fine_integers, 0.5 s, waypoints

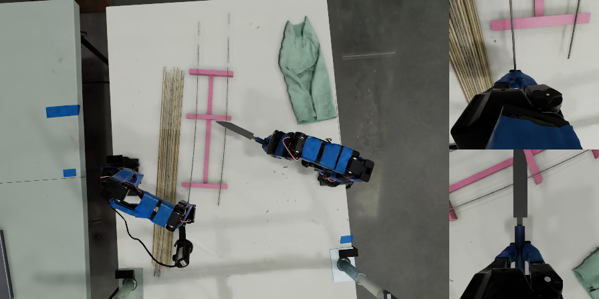R 86 -112 110, 10 25 -96, 89 -45 -3, 15. L -108 118 65, -3 -8 -100, -14 -99 8, 2. Camera 27 24 809, 6 -1 -100, -2 -100 1
8643,-11238,10955,-25283,-15413,-3172,1465,-10826,11787,6500,30525,-2210,-339,228

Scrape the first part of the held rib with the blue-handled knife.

8619,-11299,10937,-25301,-15472,-3108,0,-12550,12434,2469,30978,-2521,-27,1590
